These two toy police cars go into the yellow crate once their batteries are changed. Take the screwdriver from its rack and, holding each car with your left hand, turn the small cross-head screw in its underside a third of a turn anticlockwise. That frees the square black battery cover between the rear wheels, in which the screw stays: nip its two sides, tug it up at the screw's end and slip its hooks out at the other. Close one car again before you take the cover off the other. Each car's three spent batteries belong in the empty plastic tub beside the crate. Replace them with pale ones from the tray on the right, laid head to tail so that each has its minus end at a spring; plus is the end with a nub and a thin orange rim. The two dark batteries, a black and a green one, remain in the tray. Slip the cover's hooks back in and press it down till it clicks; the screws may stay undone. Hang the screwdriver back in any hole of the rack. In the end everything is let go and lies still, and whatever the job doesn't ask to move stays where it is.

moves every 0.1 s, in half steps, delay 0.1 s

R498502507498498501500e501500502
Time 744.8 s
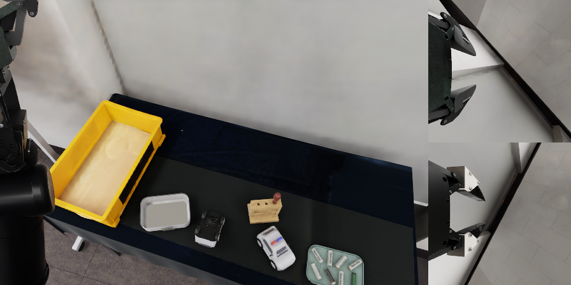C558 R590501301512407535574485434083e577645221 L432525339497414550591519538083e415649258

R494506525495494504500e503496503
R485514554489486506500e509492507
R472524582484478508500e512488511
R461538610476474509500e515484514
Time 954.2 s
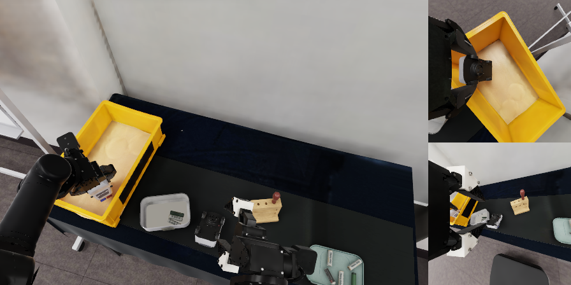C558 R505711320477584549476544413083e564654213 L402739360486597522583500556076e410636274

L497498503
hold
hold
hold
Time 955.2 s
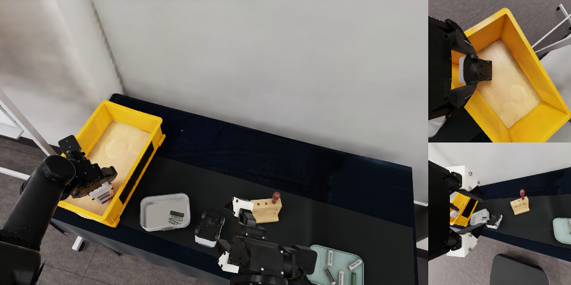C558 R505711320477584549476544413083e564654213 L402742360485597521582500557076e412635277

L500510500
L500510500
L500506500500500500514
L497502499500500500507
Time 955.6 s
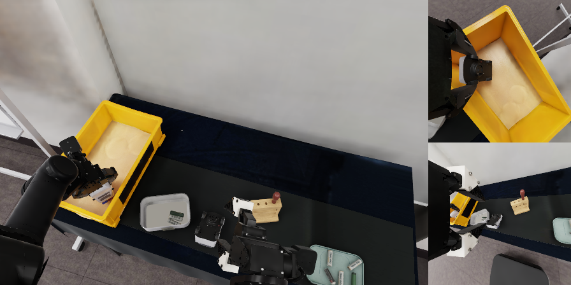C558 R505711320477584549476544413083e564654213 L402744360485597521582500557076e414634278

L497500499500500500506
hold
hold
hold
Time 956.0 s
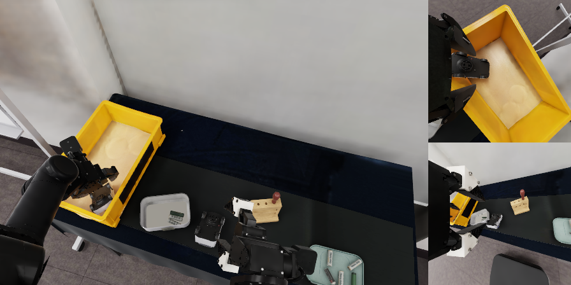C558 R505711320477584549476544413083e564654213 L402744360485597521582500557082e414634278

hold
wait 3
L501488497
L505478496
L504472499
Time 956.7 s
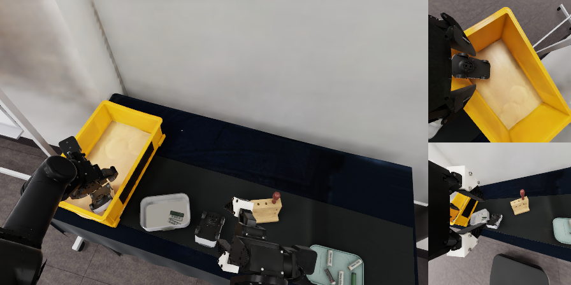C558 R505711320477584549476544413083e564654213 L402743359485597520582501557083e412635277

L506470500
L503478501
L504478501
L505474496
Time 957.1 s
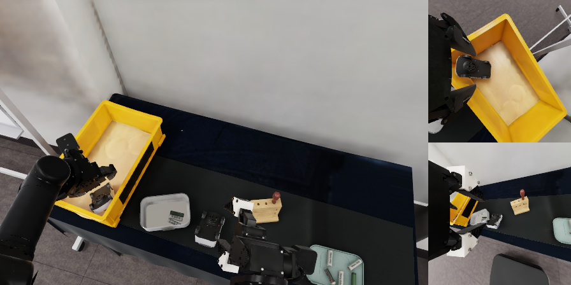C558 R505711320477584549476544413083e564654213 L403738359485597521582500557083e409638272

L503472497
L506470498
L504480501
L503492501
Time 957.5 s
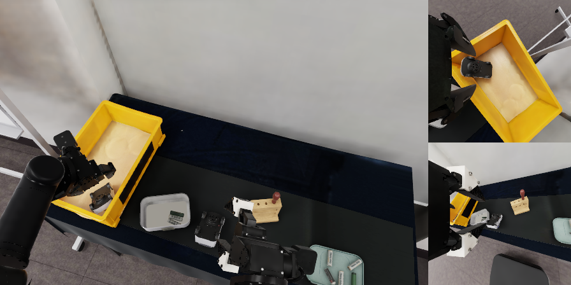C558 R505711320477584549476544413083e564654213 L404733358485597521582500557083e407639269

hold
hold
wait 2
R500502500498498501500e505496507
R502506499496490499500e521488518
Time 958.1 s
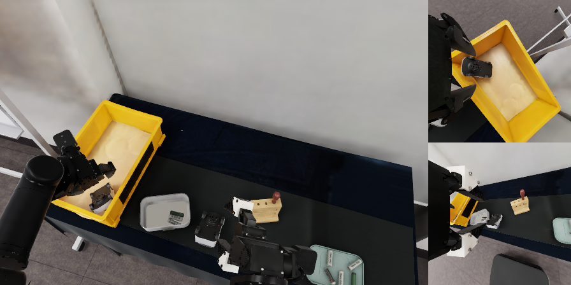C558 R505711320477584548476543413083e565653214 L404732358485597521582500557083e406639269

R510506503490482497500e540474535
R523504505488480496500e557460546
R535496509486478496500e567448550
R545486507487478498500e572440548
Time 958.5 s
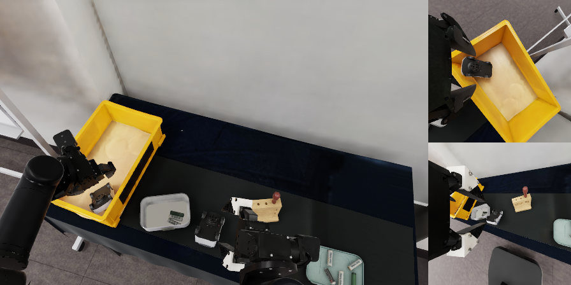C558 R505713317471588538487535407083e573648219 L404732358485597521582500557083e406639269

R554476508487482498500e570436543
R556472508489486500500e561438535
R546470509492490501500e548446527
R535478509496496499500e529464517
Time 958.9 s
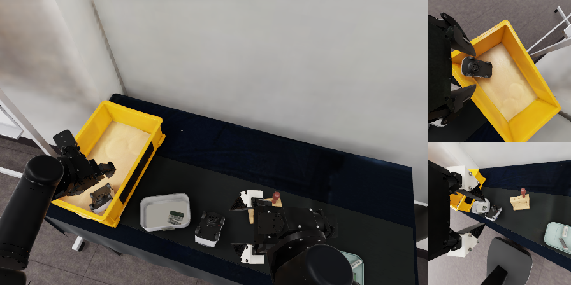C558 R512710317466591524498525403083e584638226 L404732358485597521582500557083e406639269

R517488507e512484509
R502496499
R499500496
hold
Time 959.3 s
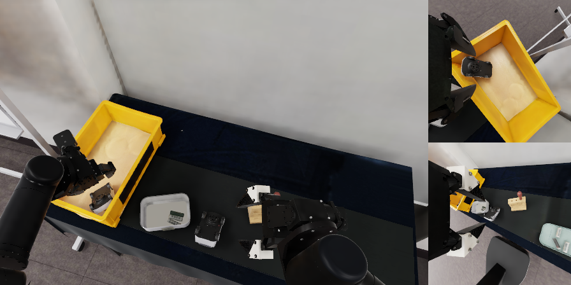C558 R516708318466591523499525403083e587634228 L404732358485597521582500557083e406639269

hold
L504500501501502502500e501502496
L521502499503510508500e502510489
L547504494505522513500e505518477
L579508484508532516500e507526466
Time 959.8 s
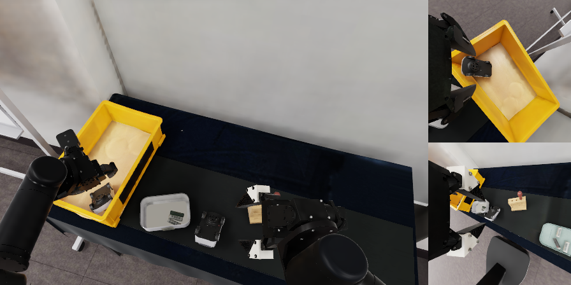C558 R515708318466591523499524403083e587634228 L406732358483596523585502553083e406641267

L608506474510538516500e508530457
L638504459511542513500e509532452
L663500444513546508500e509532448
L679494425514546504500e510530444
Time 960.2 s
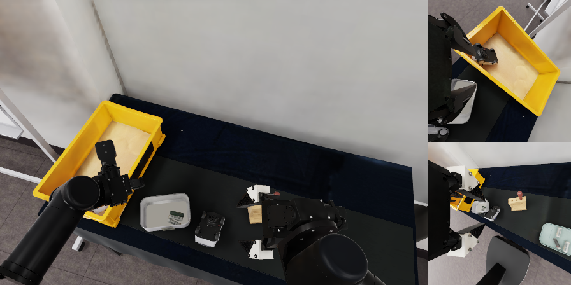C558 R515708318466591523499524403083e588634228 L428733352480592535595509530083e408646259

L680488410512542498500e510528444
L672478405511538494500e509522448
L646474410509530490500e505518454
L613474424507522491500e502512463
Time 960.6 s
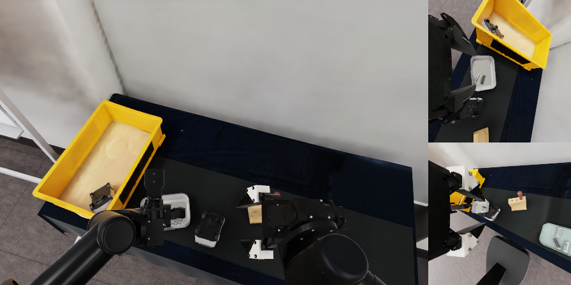C558 R515708318466591523499524403083e588634228 L461730335493588546600507503083e409651248

L567482451504514494500e500506477
L531492478503506497500e500502489
L508498497
hold
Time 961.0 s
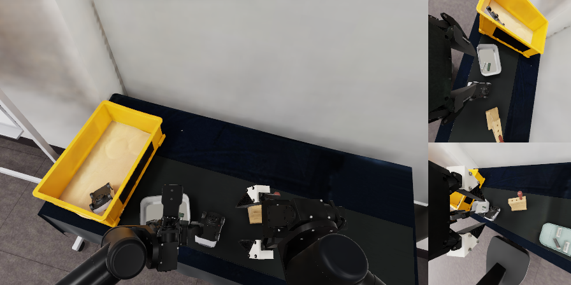C558 R515708318466591523499524403083e588634228 L473727326499587549600503495083e410653244

hold
hold
L512512498499504498500e503500501
L539542490503512497500e514504504
L570570477507520495500e527508505
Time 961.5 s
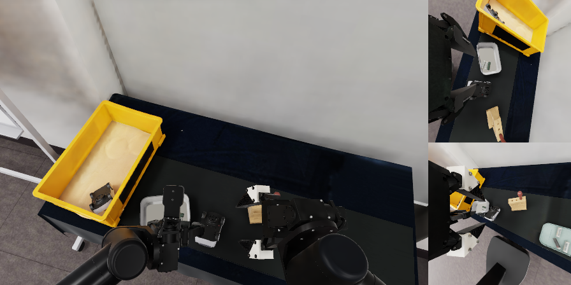C558 R515708318466591523499524403083e588634228 L475728327502586550600502493083e410653244

L590584460507528495500e534510505
L583576458508530497500e532508506
L555550470506524498500e522506503
L520524484502510499500e509502501
